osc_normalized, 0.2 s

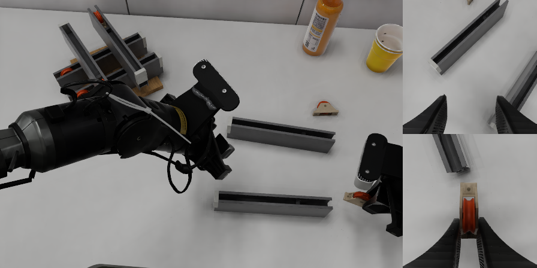R 247 -280 85, -2 24 -97, 95 -31 -9, 13. L 296 -21 161, 35 -46 -81, -77 -64 3, 42. Camera 25 -23 687, 47 5 -88, 10 -100 0

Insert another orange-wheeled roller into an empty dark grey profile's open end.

[0.000, 0.000, 0.000, 0.000, 0.000, 0.000, 1.00, -0.094, -0.147, -0.002, -0.009, -0.016, -0.221, 0.16]
